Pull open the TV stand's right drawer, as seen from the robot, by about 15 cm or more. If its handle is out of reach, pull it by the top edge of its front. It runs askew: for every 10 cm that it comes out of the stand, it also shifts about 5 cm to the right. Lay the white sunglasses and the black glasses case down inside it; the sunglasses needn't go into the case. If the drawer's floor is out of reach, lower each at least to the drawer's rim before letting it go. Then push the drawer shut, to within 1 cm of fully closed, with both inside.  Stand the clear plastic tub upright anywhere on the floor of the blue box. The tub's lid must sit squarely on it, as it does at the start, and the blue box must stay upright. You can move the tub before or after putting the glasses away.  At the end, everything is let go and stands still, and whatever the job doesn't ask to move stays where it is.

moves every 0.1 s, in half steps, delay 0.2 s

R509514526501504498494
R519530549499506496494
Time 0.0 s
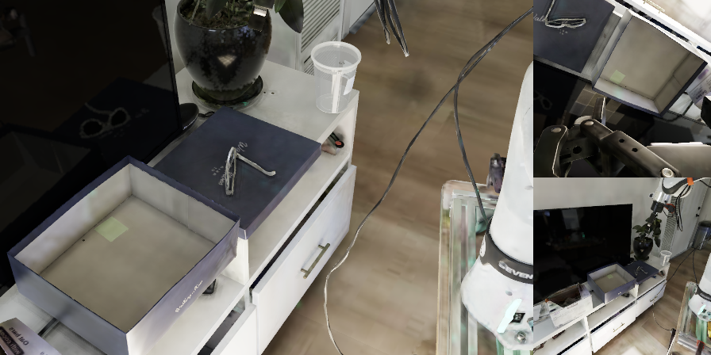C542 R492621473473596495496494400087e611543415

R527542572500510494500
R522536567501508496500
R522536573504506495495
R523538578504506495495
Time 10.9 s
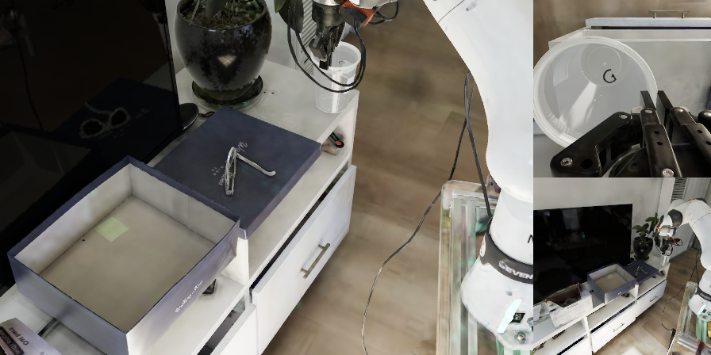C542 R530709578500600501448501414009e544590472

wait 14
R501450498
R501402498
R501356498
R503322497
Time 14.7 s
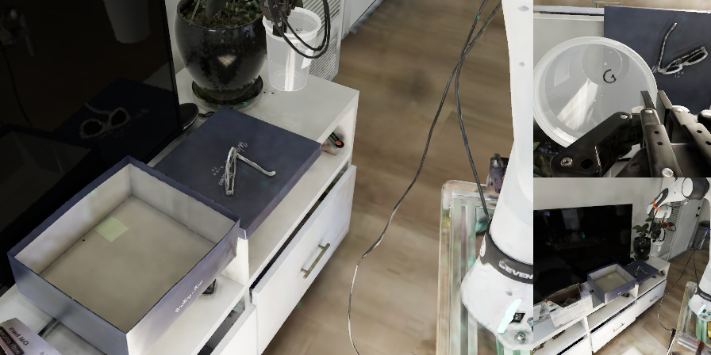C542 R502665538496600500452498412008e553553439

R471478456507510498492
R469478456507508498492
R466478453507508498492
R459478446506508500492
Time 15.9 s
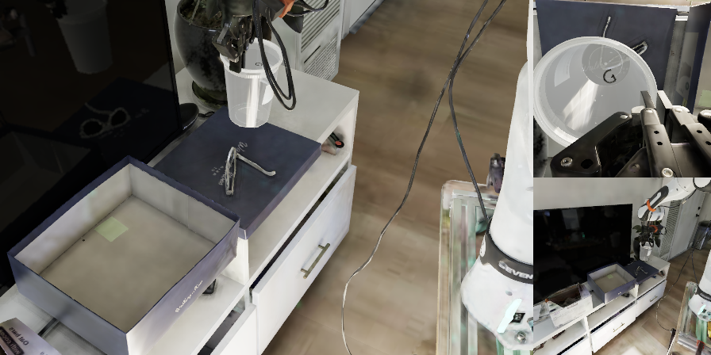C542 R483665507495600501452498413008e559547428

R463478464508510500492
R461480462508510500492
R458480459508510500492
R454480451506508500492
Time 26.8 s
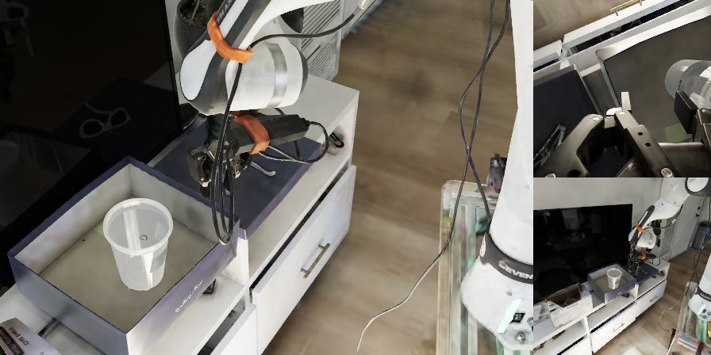C542 R475701464480597485423475442045e548552427

R554502535495518509500
R554510537493518508500
R554518535491518510500
R560528538488520511500
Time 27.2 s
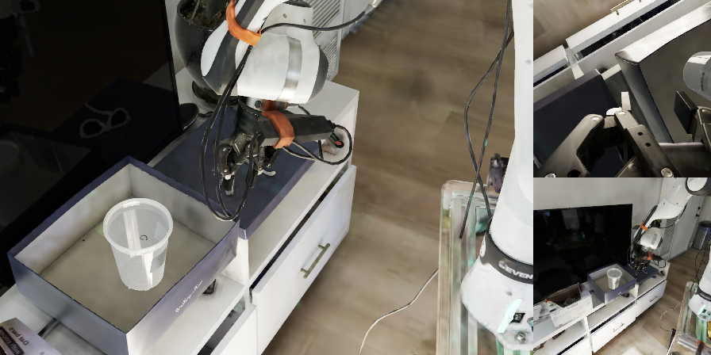C542 R485703470474595483419469451045e550552431

R549526533491516508500
R548536535491516508500
R546542536491518508500
R547552539489520509500
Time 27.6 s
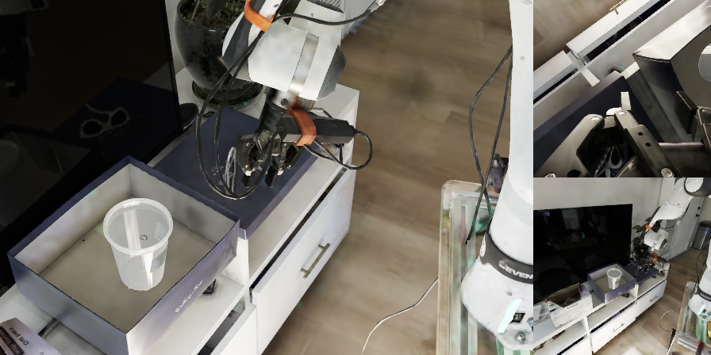C542 R493707476469593480416463460045e550553436

R536542535491516508500
R534550541493516508500
R533556543493518508500
R537566546491520508500
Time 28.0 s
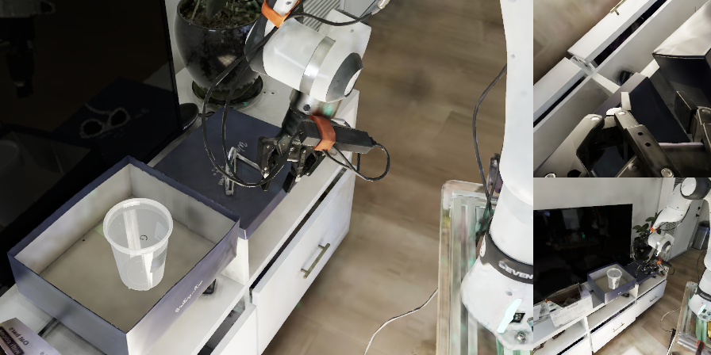C542 R501714480463590477415458470045e549557443

R529554538494516507500
R532558541494516507500
R533562543494518507500
R538570547491520508500
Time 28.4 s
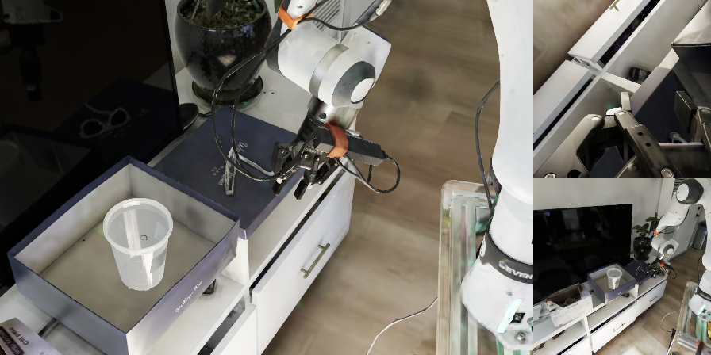C542 R507723484458587476414453479045e547563451

R534558541494516507500
R537562544494516507500
R539566545492518506500
R542574548492520506500
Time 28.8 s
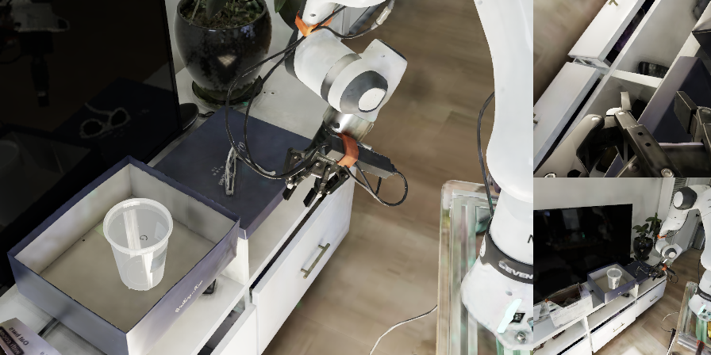C542 R512731488452584476415448488045e547570459

R536560540494516505500
R538564542494516505500
R540568543492518506500
R544574548492520506500
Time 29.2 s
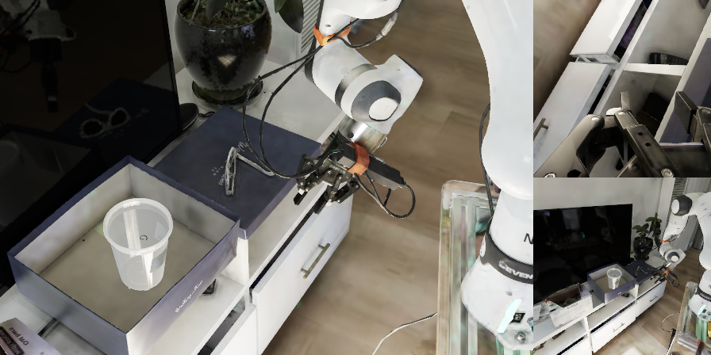C542 R517740493447581476417445498045e547579467

R538562540494516505500
R536568542495518503500
R529574544495520503500
R528582548496524501500
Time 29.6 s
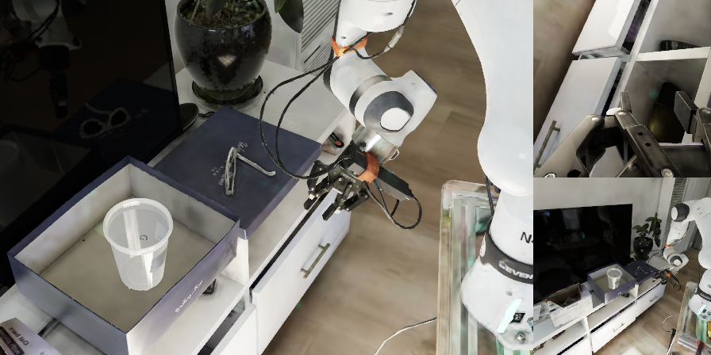C542 R522749498442578477419442507045e549588475

R522568540496518501500
R515574540497522497500
R508578544497526495500
R502588549498530493500
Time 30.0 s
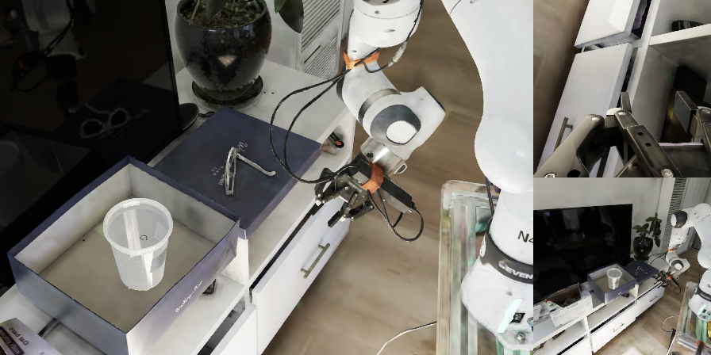C542 R526759502439577481421441516045e551598480

R501572538498524493500
R495576540499526489500
R489582545501530484500
R482588549501534482500
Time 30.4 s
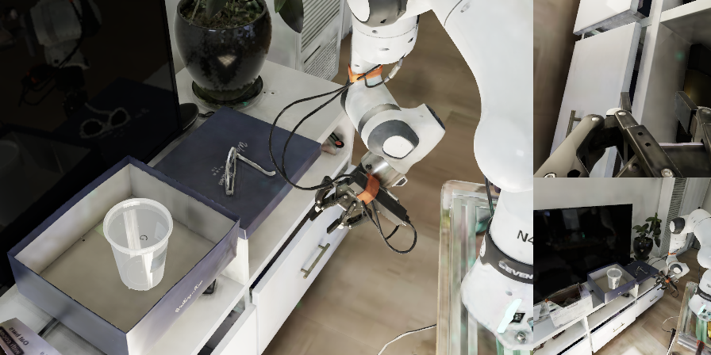C542 R526769507437576487423440523045e551608482

R485572537499528483500
R486576535499528483500
R486580540501530482500
R484584541502532480500
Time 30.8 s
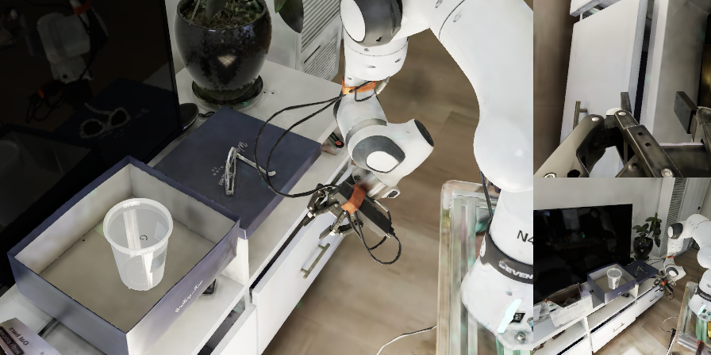C542 R522779513439579496424443532045e550617483

R487570532501526482500
R489566524505522489500
R494558519510520495500
R501554519513518498500
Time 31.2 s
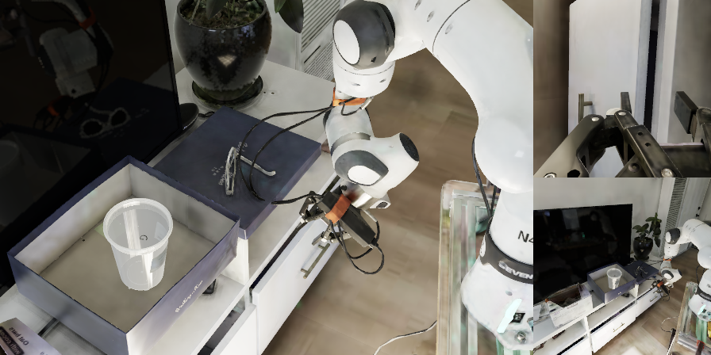C542 R519789517443582505426446540045e548626482

R506544514513514498500
R505538510513512500500
R502530509512508501500
R500526508512508501500
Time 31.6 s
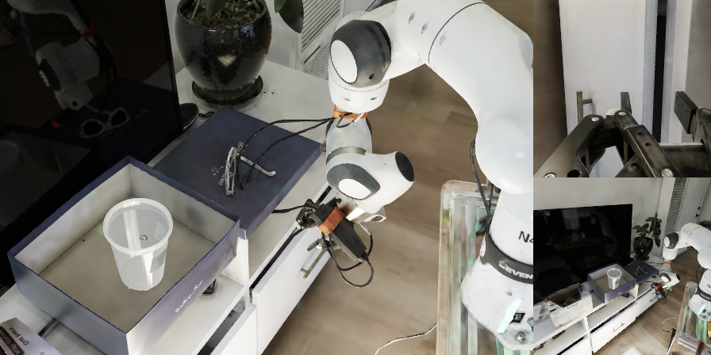C542 R517796519443581515430442542045e547633480

R502524507512508503500
R502522507512508503500
R503524505512506503500
R505518504508506502500
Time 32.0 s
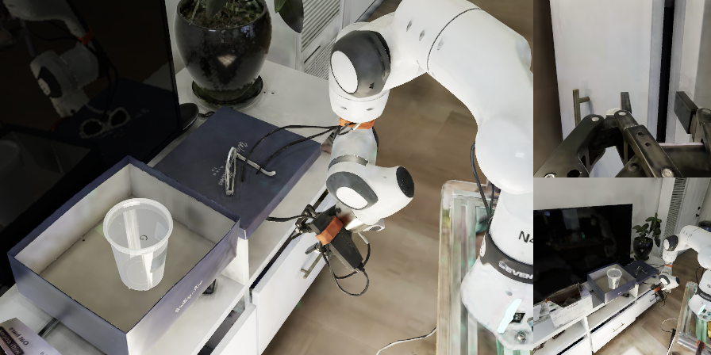C542 R516799520441578522433438541045e548637480

R505512504504504499500
R507508504
R505504504
R506502502
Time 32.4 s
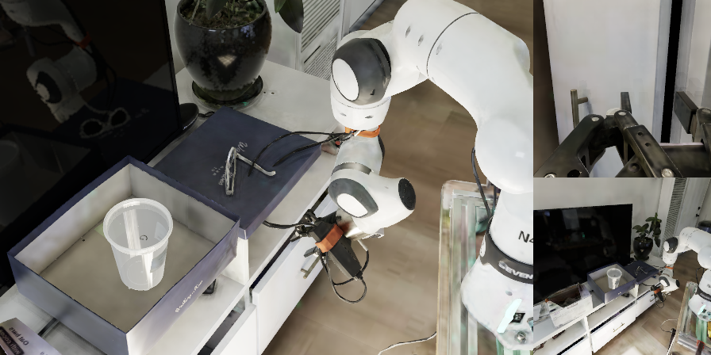C542 R516801520440576526435435539045e548640479

R508502500
R509504498
R509504498
R509504498
R509504498
R509504498
R509504498
R507502498
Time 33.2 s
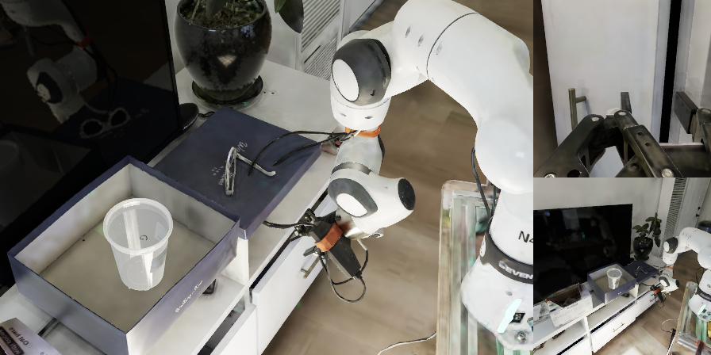C542 R516801521440575526435434539045e548640479

R504502499
hold
hold
hold
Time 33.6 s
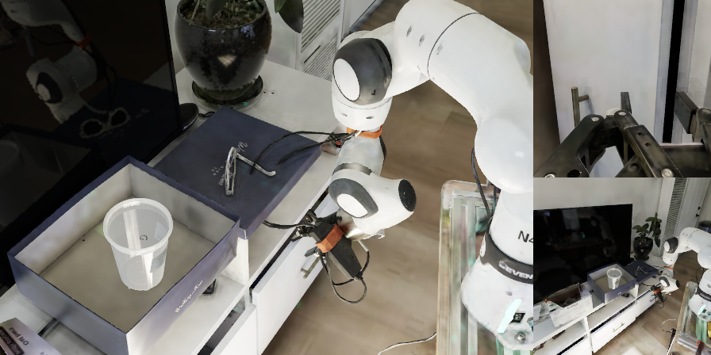C542 R517802521440576527435435539045e549640480

R493506504
R485510510
R482518511
R483524510
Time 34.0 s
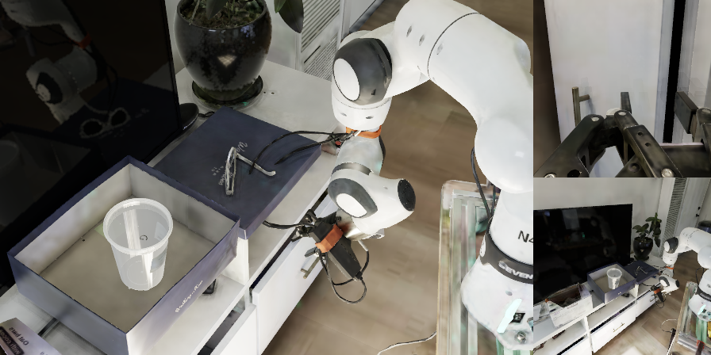C542 R516802521441576527435435540045e549641480

R486530506
R488534505
R489534503
R489534501
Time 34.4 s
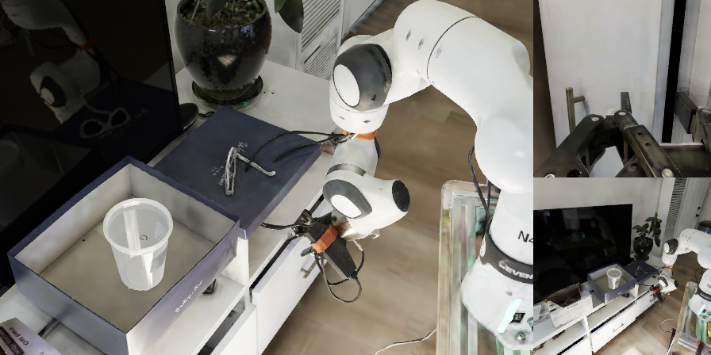C542 R514804523441576528435435539045e549644479

R501528498
R511522497
R529516494493502494500
R548518493490502491500
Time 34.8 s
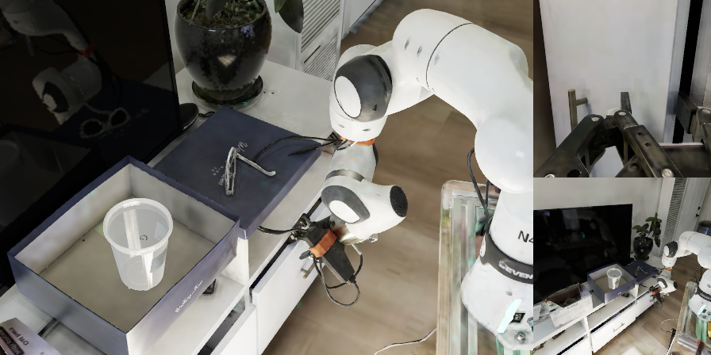C542 R514807523441575528435435538045e550647478

R574518490486502485500
R597518489481500478500
R625516486472498473500
R649516483467498470500
R640516483470500473500
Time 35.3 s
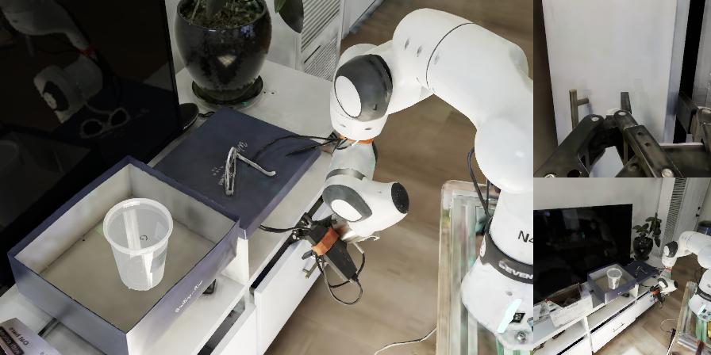C542 R516807523442577525433437539045e550647478

R645514482469500472500
R644512478467498472500
R622510475470498475500e517490513
R500500500500500500500
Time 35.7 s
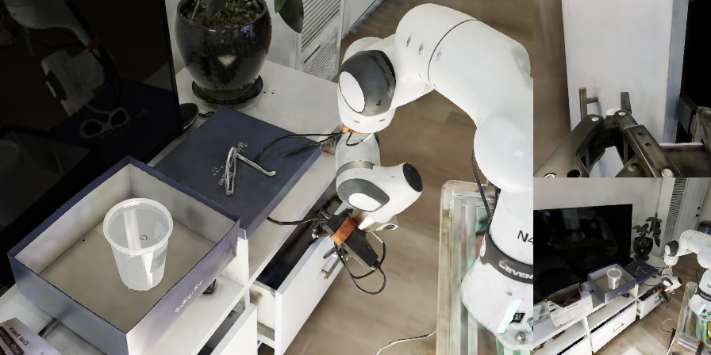C542 R529808524448584516427447544045e552645480

R500500500500500500500
R484496504
R490498499
R496498501
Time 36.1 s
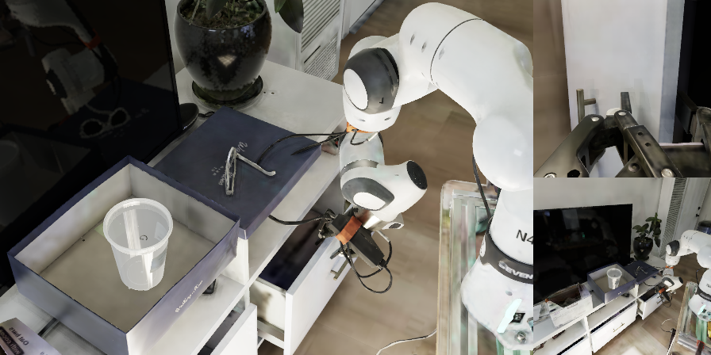C542 R532808524450585515426449544045e554645481

hold
hold
R511500497492496498500
R525502493485492496500
R545502490475490493500
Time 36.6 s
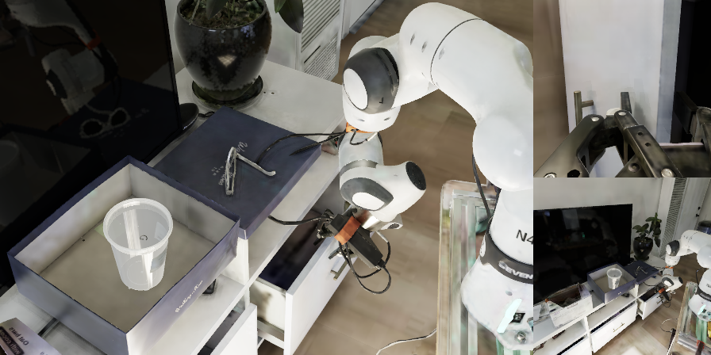C542 R531808524450585515427449544045e554645481

R559502492470492489500
R573500492468494489500
R593502490467496484500
R611502484466496480500
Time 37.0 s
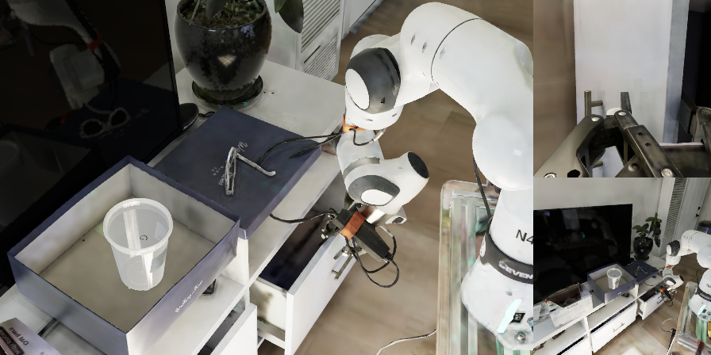C542 R535808523451587505423454544045e555645481

R624502482466496475500
R626502481467498472500e513504504
R618502480469500470500e512504503
R602502480472500473500
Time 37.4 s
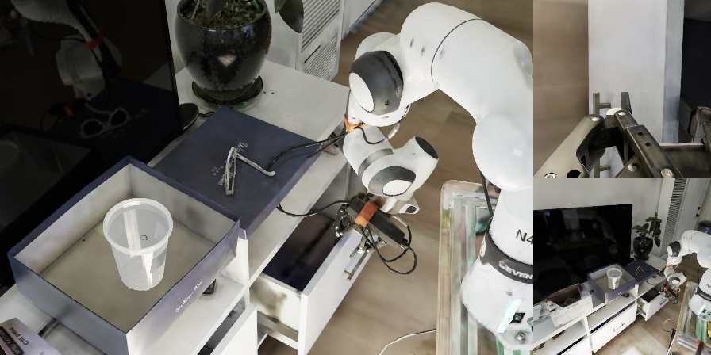C542 R545807523456589492419464547045e556645482

R575504480479502479500
R561502478480502484500
R550502479479500486500
R546502478479500486500
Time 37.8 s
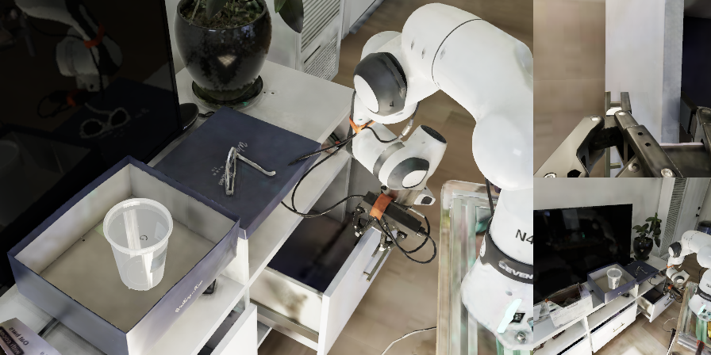C542 R558807523465592484416477549045e558645483

R545502480481500486500e512504503
R545502480484500485500e513502504
R545502480483500487500
R545502480485502487500
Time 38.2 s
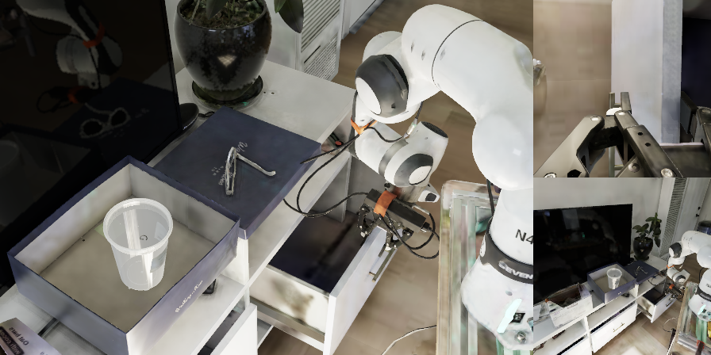C542 R561807523468593479415482550045e559646483

R545502480485502487500
R539502480486502490500
R535502481488502490500e513502504
R531502480488502490500e512502503
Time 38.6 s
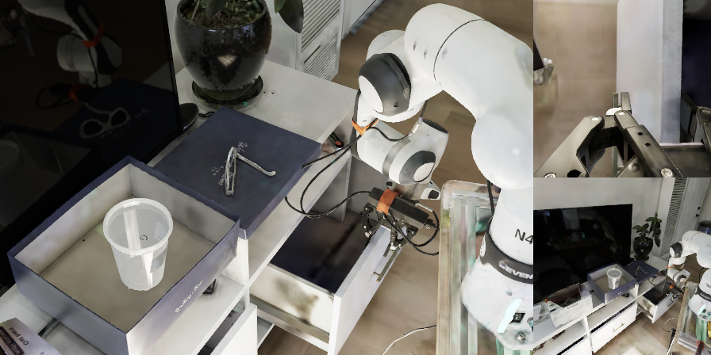C542 R564807522471593477414486550045e560646483

R526504481490502493500
R524504482490504493500
R522502481490504493500
R522502481490502491500
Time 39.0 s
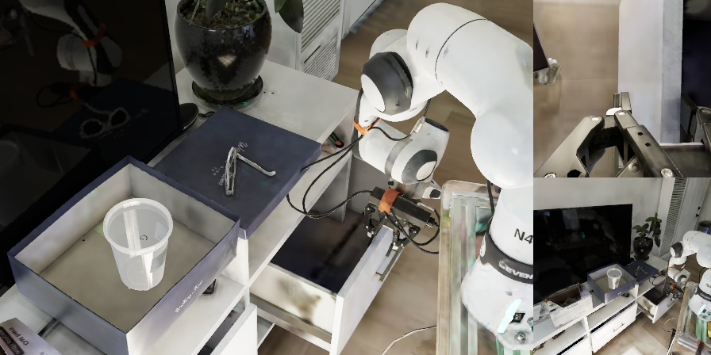C542 R565807522472593475414487550045e561646484

R522502481492502491500
R522502481492502491500
R522502481492502491500
R522502481492502491500
